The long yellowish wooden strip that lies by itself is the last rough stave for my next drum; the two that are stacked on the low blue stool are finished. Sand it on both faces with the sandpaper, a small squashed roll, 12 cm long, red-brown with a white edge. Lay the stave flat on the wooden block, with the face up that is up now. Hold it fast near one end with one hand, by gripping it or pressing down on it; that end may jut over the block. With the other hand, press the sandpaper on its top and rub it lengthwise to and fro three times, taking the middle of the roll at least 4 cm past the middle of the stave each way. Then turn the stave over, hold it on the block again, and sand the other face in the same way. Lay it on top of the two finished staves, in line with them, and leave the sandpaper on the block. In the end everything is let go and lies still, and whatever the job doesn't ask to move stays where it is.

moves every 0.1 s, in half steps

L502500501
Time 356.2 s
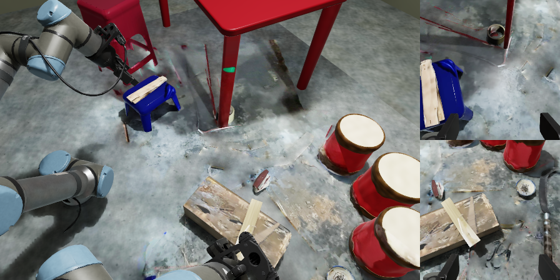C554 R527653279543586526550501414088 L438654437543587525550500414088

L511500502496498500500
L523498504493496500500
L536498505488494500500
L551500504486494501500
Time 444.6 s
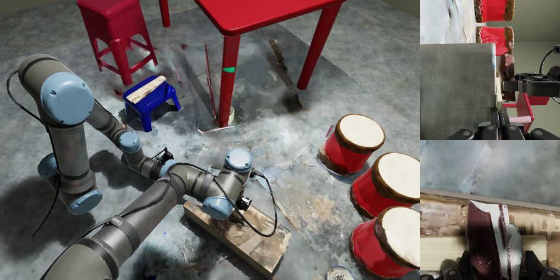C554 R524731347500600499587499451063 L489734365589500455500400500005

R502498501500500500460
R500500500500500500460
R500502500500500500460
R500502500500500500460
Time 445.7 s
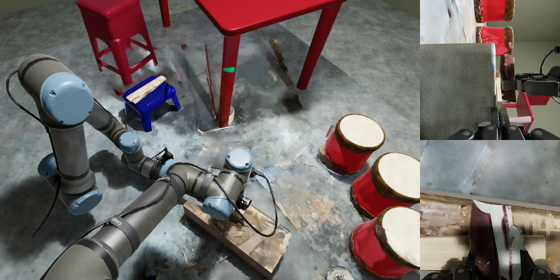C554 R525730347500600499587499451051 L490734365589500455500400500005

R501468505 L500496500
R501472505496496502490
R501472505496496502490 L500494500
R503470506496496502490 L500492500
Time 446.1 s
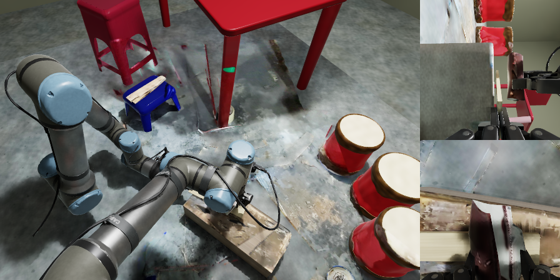C554 R525725348499600497588500453051 L489733365589500455500400500005

R501470505496496502490 L500488500
R502476504 L500490500
R501474505497496501490 L500488500
R501472505497494501490 L500486500
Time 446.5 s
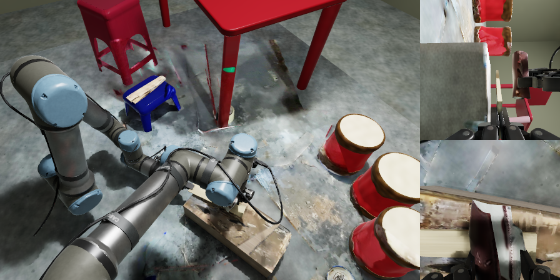C554 R525720349498600495589500455051 L489731365589500455500400500005

R501468505496494502490 L500484500
R502474504 L500488500
R502484504 L502484501
L502478501
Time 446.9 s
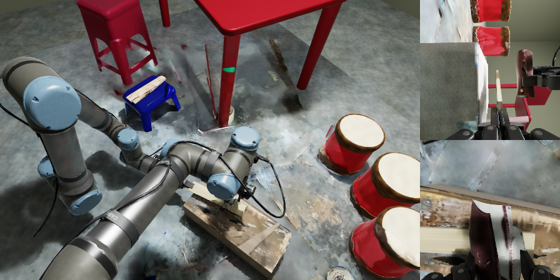C554 R525715349497600494590500457051 L489728365589500455500400500005

L502482501540500479495
L500494500580500461495
L500502500610500446495
L500500500608500445495
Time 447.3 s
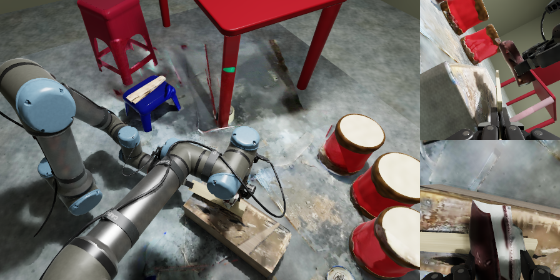C554 R525715349497600494590500457051 L490727365589500455477415453005

L500500500608500445495
L500500500608500445495
L500500500610500446495
L500500500608500445495
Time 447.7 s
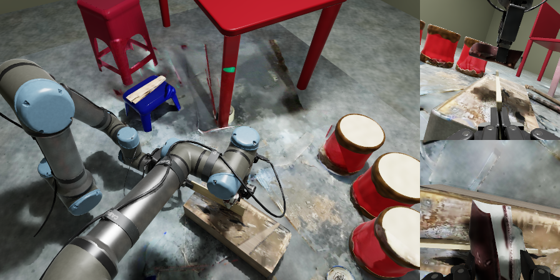C554 R525715349497600494590500457051 L490727365589500455456477413005

L498500499608500445495
L500500500608500445495
L500500500607500447495
L500500500607500447495
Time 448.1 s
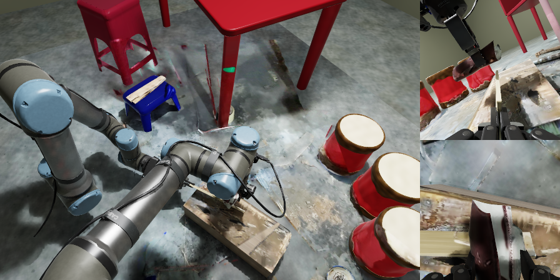C554 R525715349497600494590500457051 L490726365589500455462552424005

R500508500 L498502499608500445495
R500516500 L500502500608500445495
R500524500 L500502500608500445495
R498524499 L500500500608500445495
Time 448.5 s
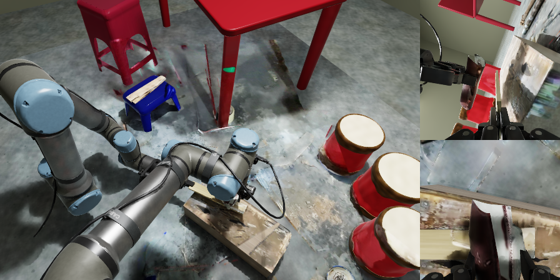C554 R525718349497600494590500457051 L490726365589500455490597479005

R498524499 L498510499569500466495
R498522499 L498518499529500487495
R500516500 L500516500
R500514500 L499514502
